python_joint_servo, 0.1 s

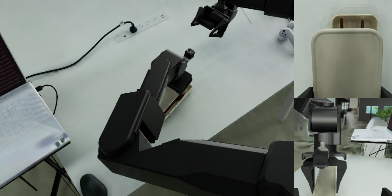R joints -51 44 59 -54 4 73 -79, 455 -236 188, -2 99 13, 100 1 3, 73. L joints 59 -13 -82 80 57 -21 -69, 416 -52 70, 2 -26 -97, -100 -6 -1, 57. Camera 118 431 814, 37 -42 -83, -74 -67 1
right.servo_j([-0.889, 0.769, 1.026, -0.950, 0.071, 1.280, -1.376])
right.gripper.move(0.073)
left.servo_j([1.027, -0.228, -1.435, 1.390, 1.003, -0.364, -1.205])
left.gripper.move(0.057)

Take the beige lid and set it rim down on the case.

right.servo_j([-0.886, 0.775, 1.024, -0.960, 0.048, 1.274, -1.349])
right.gripper.move(0.074)
left.servo_j([1.019, -0.219, -1.439, 1.386, 0.999, -0.375, -1.195])
left.gripper.move(0.017)
